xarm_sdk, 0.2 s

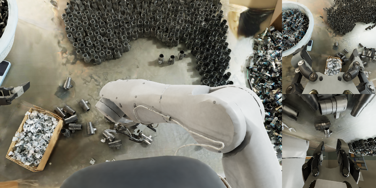R 316 -37 65, -24 -32 -92, 77 -64 3, 40. L 460 351 282, 80 -21 -57, -25 -97 1, 121. Camera 181 -8 935, 31 -2 -95, -6 -100 0
right.set_servo_cartesian([316.4, -36.5, 65.3, 178.3, 23.4, 49.5])
right.set_gripper_position(285)
left.set_servo_cartesian([459.6, 350.8, 282.1, 179.1, -55.6, -13.5])
left.set_gripper_position(850)

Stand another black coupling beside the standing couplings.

right.set_servo_cartesian([314.6, -33.5, 61.0, 179.3, 25.4, 50.9])
right.set_gripper_position(283)
